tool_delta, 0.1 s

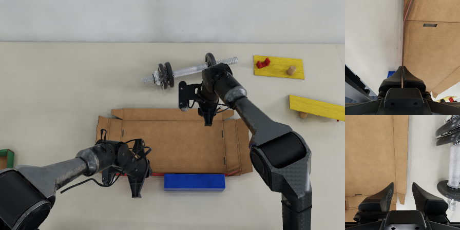R 113 836 417, -2 99 12, 1 -12 99, 46. L -65 869 209, 32 95 1, 0 -1 100, 3. Camera 909, 1 91 42, 100 -1 0

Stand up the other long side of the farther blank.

R496496502502497499501 L499502502499499499497
